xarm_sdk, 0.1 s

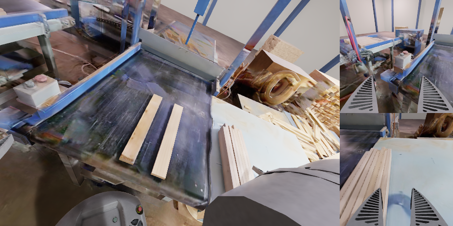R 55 -739 93, 65 -40 -64, -52 -85 0, 76. L 350 253 194, 93 -2 -38, -2 -100 0, 119. Base. Head -29 51. Camera 68 -4 613, 54 -48 -69, -35 -87 33
right.set_servo_cartesian([54.6, -738.8, 93.5, 179.7, -49.9, -31.3])
right.set_gripper_position(540)
left.set_servo_cartesian([349.8, 252.6, 194.4, 179.5, -67.8, -0.7])
left.set_gripper_position(842)
base.move(0.0, 0.0, 0.0)
head.move(-28.7, 50.6)

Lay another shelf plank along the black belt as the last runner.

right.set_servo_cartesian([52.3, -738.6, 86.3, 179.5, -49.8, -30.9])
right.set_gripper_position(545)
left.set_servo_cartesian([350.0, 252.6, 194.2, 179.5, -67.8, -0.7])
base.move(-0.1, 0.0, 0.0)
head.move(-28.7, 50.5)
